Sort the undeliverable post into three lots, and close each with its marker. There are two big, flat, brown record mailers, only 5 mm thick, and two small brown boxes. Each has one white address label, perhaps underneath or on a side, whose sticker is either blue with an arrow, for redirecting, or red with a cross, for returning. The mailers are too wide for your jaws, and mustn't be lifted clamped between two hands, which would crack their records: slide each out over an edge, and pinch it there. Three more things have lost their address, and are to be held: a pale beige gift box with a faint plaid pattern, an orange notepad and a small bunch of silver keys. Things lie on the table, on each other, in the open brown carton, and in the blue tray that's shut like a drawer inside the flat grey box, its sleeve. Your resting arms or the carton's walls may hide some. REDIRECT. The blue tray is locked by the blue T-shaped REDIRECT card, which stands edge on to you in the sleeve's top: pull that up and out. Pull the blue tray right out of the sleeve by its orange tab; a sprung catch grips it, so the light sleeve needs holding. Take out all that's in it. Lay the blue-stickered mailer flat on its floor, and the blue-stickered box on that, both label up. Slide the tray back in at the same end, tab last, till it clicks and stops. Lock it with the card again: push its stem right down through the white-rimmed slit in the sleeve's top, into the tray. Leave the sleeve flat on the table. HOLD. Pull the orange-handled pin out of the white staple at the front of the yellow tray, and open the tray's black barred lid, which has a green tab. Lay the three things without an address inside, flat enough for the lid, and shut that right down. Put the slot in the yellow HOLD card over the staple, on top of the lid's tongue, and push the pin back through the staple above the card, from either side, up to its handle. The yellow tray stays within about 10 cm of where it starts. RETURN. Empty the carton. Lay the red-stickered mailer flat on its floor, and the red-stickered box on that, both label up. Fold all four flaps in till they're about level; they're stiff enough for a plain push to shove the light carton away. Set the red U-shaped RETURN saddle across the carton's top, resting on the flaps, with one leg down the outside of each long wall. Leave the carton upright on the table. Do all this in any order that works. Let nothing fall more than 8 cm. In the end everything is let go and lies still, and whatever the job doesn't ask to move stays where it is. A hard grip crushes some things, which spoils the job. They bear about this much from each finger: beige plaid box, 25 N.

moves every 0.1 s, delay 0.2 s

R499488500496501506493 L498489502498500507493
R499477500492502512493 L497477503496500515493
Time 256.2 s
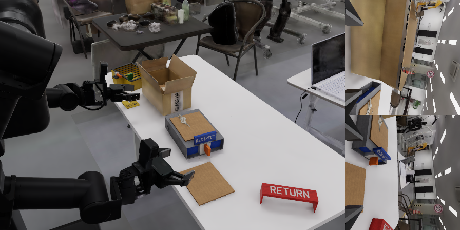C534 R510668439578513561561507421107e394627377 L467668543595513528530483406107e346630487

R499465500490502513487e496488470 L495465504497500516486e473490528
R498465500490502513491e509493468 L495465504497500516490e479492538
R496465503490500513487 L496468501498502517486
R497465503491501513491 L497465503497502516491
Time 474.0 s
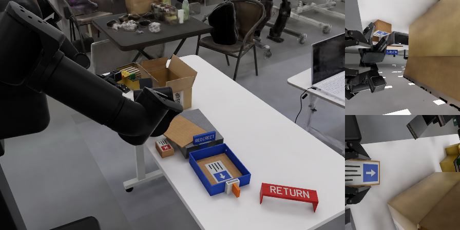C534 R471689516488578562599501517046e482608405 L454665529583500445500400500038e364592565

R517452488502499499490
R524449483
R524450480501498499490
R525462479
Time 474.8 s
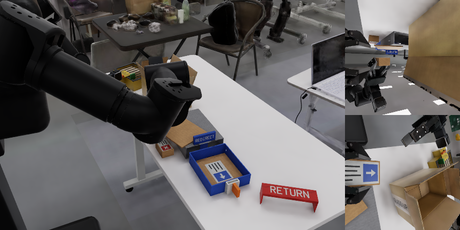C534 R485662503486577562598501521046e491594389 L454665529583500445500400500038e364592565

R528497473500498499490
R516498485
R518500483500499499490
R521499478
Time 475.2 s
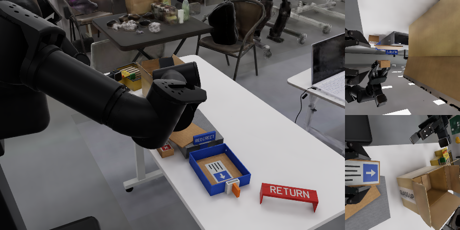C534 R494660494485577562597500523046e491591381 L454665529583500445500400500038e364592565

R530500471500499500490
R519500483
R519500483499499499490
R521499478
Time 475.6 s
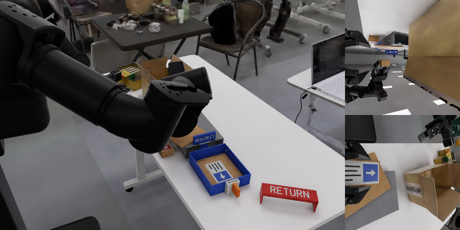C534 R502660486483577562597500526046e491588374 L454665529583500445500400500038e364592565

R530500472500499499490e495497483
R519500482e496501489
R518499483500499500490
R521498478
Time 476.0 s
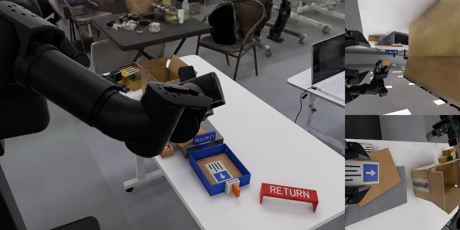C534 R509660477482577561596500529046e490586370 L454665529583500445500400500038e364592565

R530500471500499499490
R519500482
R519503483
R521504478500498500490
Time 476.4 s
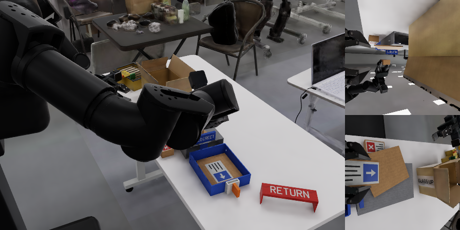C534 R517660469480577561595500532046e489585366 L454665529583500445500400500038e364592565

R527507472
R525514475500499500490
R521521477
R518523479499499500490
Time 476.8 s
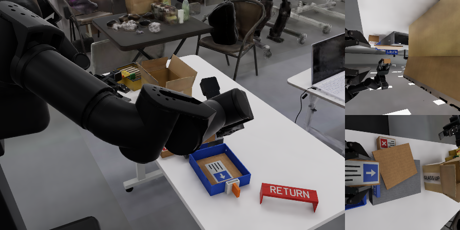C534 R526662460478576561594499535046e489586366 L454665529583500445500400500038e364592565

R510514488
R508512492
R508513493
R508515491
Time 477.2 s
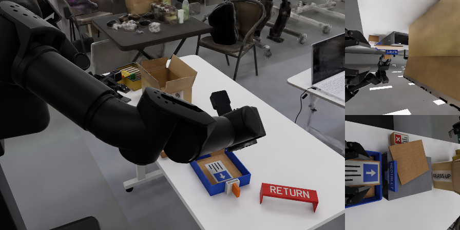C534 R531669455477577560593499536046e488589368 L454665529583500445500400500038e364592565

R506512493500499500490e498511507
R505510494e498510506
R505507497
R504506497
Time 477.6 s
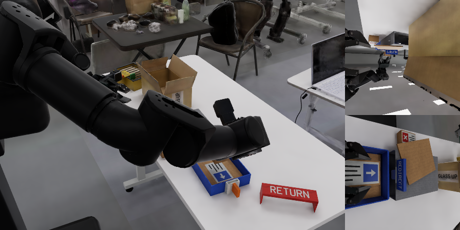C534 R533674451477577559593500537046e488592370 L454665529583500445500400500038e364592565

R504505497
R504505497
R504505497
R503503499
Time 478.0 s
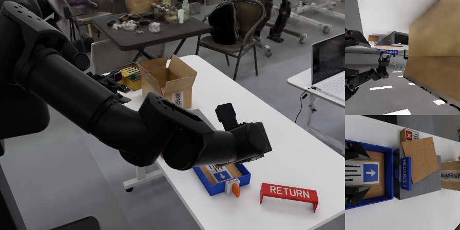C534 R535677450477577559593500537046e488594372 L454665529583500445500400500038e364592565

hold
hold
hold
hold
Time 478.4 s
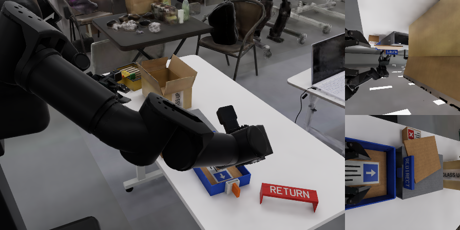C534 R535678450477577560593500537046e488595374 L454665529583500445500400500038e364592565

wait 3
R499507500
R499513501
R499516501499499500490
R499514501
R499511500
R499510499
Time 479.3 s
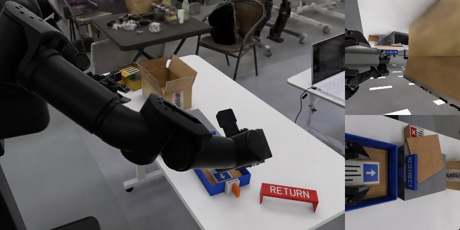C534 R535682451477577559593499538046e487597377 L454665529583500445500400500038e364592565

R499506499
R499506500
R499507500
R499509499
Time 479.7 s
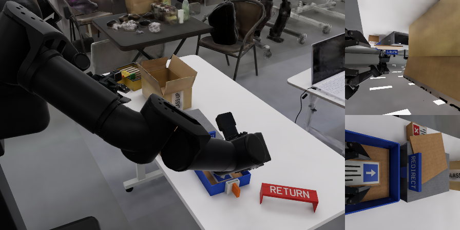C534 R535685451477577559593499538046e487599379 L454665529583500445500400500038e364592565

R499506499
R499503499499500501524
R499501499500500500524
R500501500500500500519
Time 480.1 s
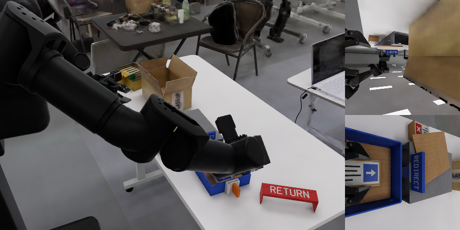C534 R535687451476577559593500538047e487600381 L454665529583500445500400500038e364592565

R500501500500500500505
hold
hold
hold
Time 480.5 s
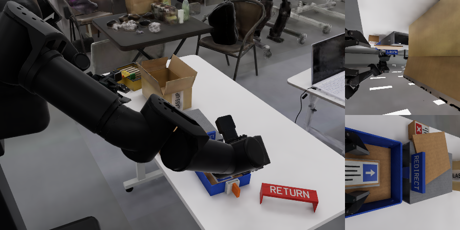C534 R535687451476577559593500538068e487600381 L454665529583500445500400500038e365593565

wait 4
R503493494 L511500489501500500495
R505485488 L521500479501501500495
R506482486 L524498476
R508481482498500499493 L526497478
R511480476497500499493 L527498476499501499500
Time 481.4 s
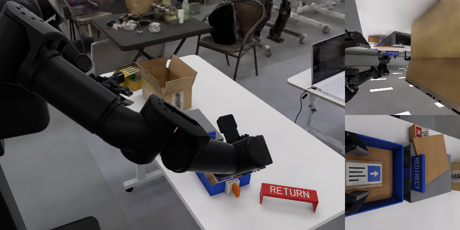C534 R536683447476577559593500538068e487597377 L460666523583501444501400499034e367595564

R513480474497500498495 L525497476
R513488471494500497478 L525498478
R513495468492500496479 L526498478
R513498469492500497486 L525497477500501499500
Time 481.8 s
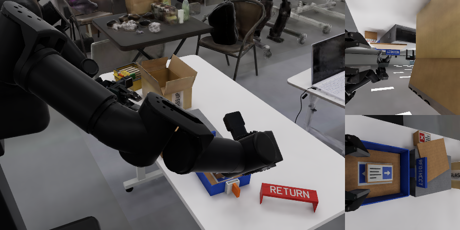C534 R540677438477580555593500538059e488593371 L468666514582501443501400500034e372599562

R508499481495500498500 L516497486
R507499485496500498491 L513498491e504509494
R507499483495500498491 L513501492e504510493
R507499483495500498494 L512501489
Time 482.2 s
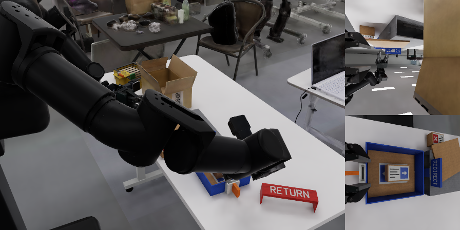C534 R544677427481586547593500538039e488589368 L477665507582501442500400499034e377603560

R506499487497500499500 L509502491
R504499490497500499500 L508501493
R504499491 L507501495
R504499493498500499500 L506500496500501500500
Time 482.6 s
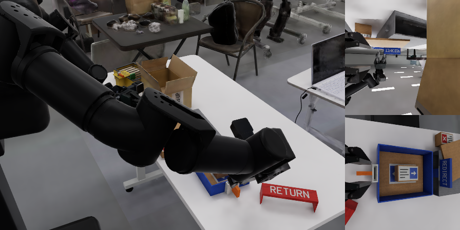C534 R546677422482589543593500538033e488588367 L480666503582500442500400500034e378606558

R504499492 L506500497
R504499492498500499500 L507500497
R503500492 L506500496
R502499495 L504500497
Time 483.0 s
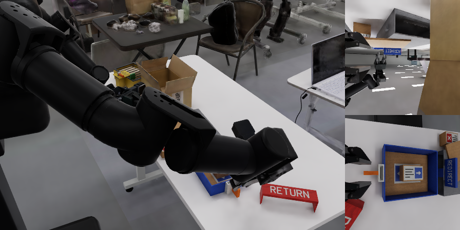C534 R548677419483590540593500538033e488588366 L482666501581500442500400500034e380607557

R501499497 L503499500
L502499501
L502499501
L502499501
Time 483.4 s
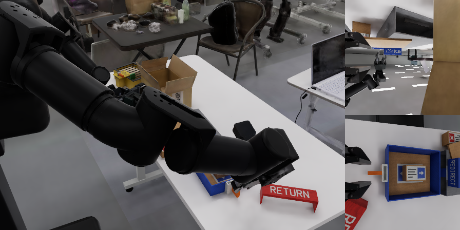C534 R548677418484590540593500538033e488587366 L483666500581500441500400500034e381608557

L502499501
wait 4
L503515500500499500500
L505527500
L503524497500499500500
L503519495
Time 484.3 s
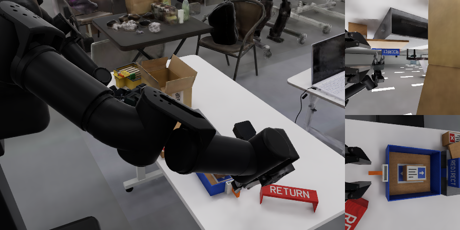C534 R548677417484590539593500538033e488587366 L485670501582500443499400500034e383610555

L505517493
L503512494
L504505493
L507502492
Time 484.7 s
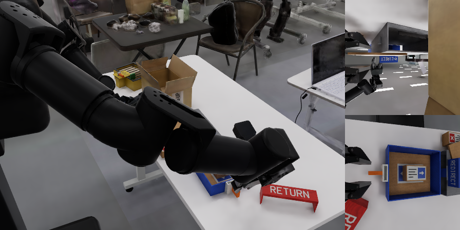C534 R548677417484590539593500538033e488587366 L487676499582500443499400500034e387614550

L508501491
L505500496
L504500497
L505501496
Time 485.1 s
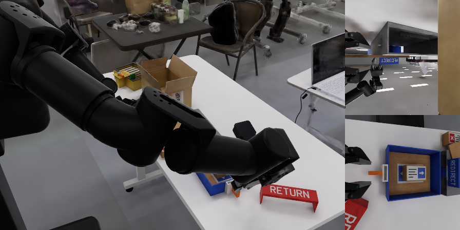C534 R548677417484590539593500538033e488587366 L490677497582500443499400500034e389615549

L506500495
L506500496
L506500496
L504500497
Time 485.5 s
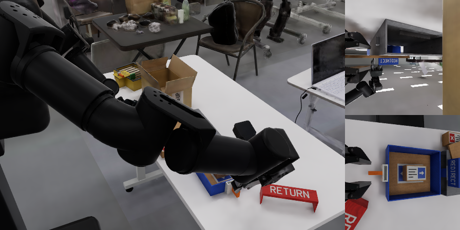C534 R548677417484590539593500538033e488587366 L492677495582500443500400500034e391616548

L501500499500500500467
L500500500500500500467
L500500500500500500478
hold
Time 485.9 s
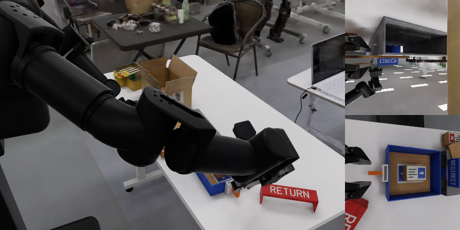C534 R548677417484590539593500538033e488587366 L493677495582500443500400499005e392616547

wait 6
L500495500
L500491500
L491476502
L483462504
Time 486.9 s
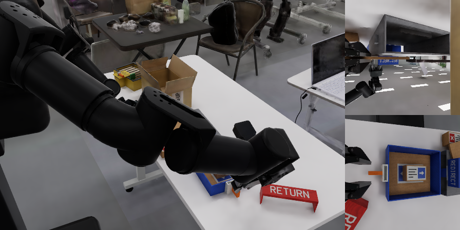C534 R548677417484590539593500538033e488587366 L493676494582500443500400500005e389614549

L478452507501500501496
L477450507502500502496
L479446510503500502496
L481444511503501502496
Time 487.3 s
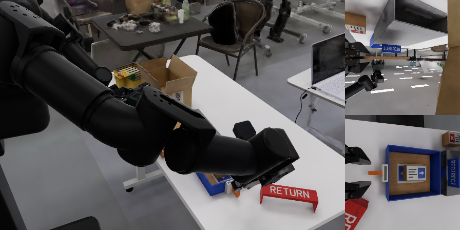C534 R548677417484590539593500538033e488587366 L485659496582503443502400497005e380605558

L486447515508501504496e468462518
L489452517512501507496e471460515
L492456519514502509496
L494458520516502510496
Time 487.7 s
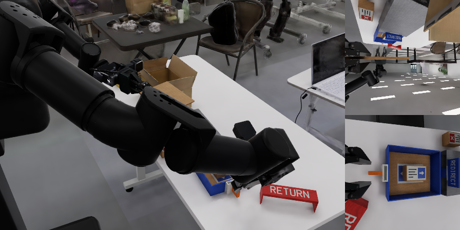C534 R548677417484590539593500538033e488587366 L479639502581516443510401487005e368590566

L498458524517502508496
L498461526516502509496
L500469529517502509496
L502475528517502508496
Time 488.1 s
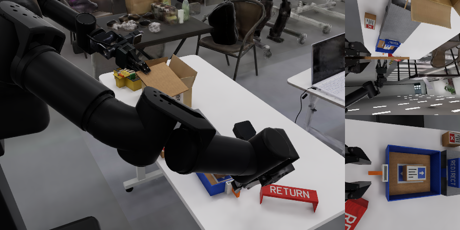C534 R548677417484590539593500538033e488587366 L476626511574542447526410465005e362576570

L503481530517502509496
L504483532517502509496
L505485533516501509496
L505486533516501509496
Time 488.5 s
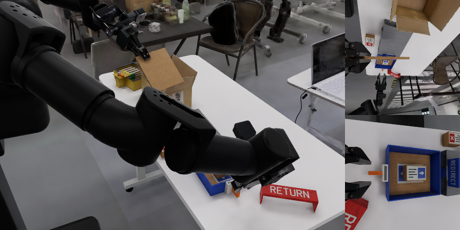C534 R548677417484590539593500538033e488587366 L476619522564565458537427443005e362571571

L506488533516502509496
L506489533516502509496
L506491532516501510496
L506493532516501510496e528508500
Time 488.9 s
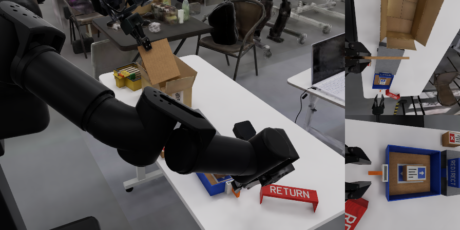C534 R548677417484590539593500538033e488587366 L476616536551582474545449427005e370571571

L506495531515502510496e530508499
L505497531515502510496
L505499531516502510496
L505499530516502510496
